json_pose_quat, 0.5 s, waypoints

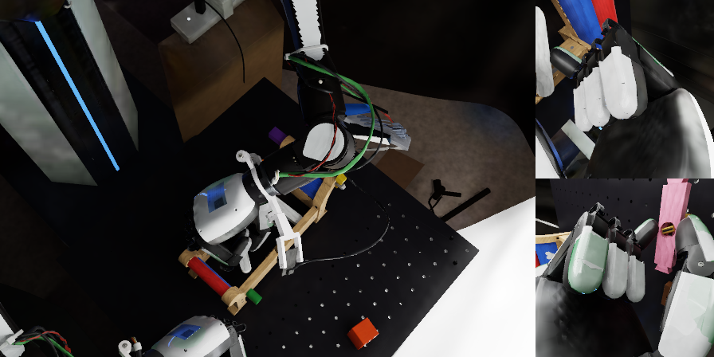R 568 -192 54, 24 7 -97, 15 -99 -3, 18, tips 38 93 69, 39 50 73, 24 75 5, 40 72 -8, 55 70 -19. L 438 -39 73, 2 1 -100, -54 -84 -2, 13, tips 18 -92 79, 18 -51 80, 14 -73 18, 31 -73 7, 48 -74 -3. Camera 647 -201 913, -28 30 -91, 73 68 0
{"right": {"position": [0.568, -0.192, 0.054], "rotation": [0.026, -0.989, -0.073, -0.124], "gripper": 0.018, "thumb": [0.038, 0.093, 0.069], "index": [0.039, 0.050, 0.073], "middle": [0.024, 0.075, 0.005], "ring": [0.040, 0.072, -0.008], "little": [0.055, 0.070, -0.019]}, "left": {"position": [0.438, -0.039, 0.073], "rotation": [0.009, -0.960, 0.281, -0.009], "gripper": 0.013, "thumb": [0.018, -0.092, 0.079], "index": [0.018, -0.051, 0.080], "middle": [0.014, -0.073, 0.018], "ring": [0.031, -0.073, 0.007], "little": [0.048, -0.074, -0.003]}}

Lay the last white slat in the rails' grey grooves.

{"right": {"position": [0.577, -0.197, 0.064], "rotation": [-0.004, -0.991, 0.025, -0.129], "gripper": 0.000, "thumb": [0.038, 0.094, 0.069], "middle": [0.023, 0.075, 0.004], "little": [0.055, 0.070, -0.020]}, "left": {"position": [0.440, -0.037, 0.064], "rotation": [-0.032, -0.961, 0.274, -0.004], "gripper": 0.000}}
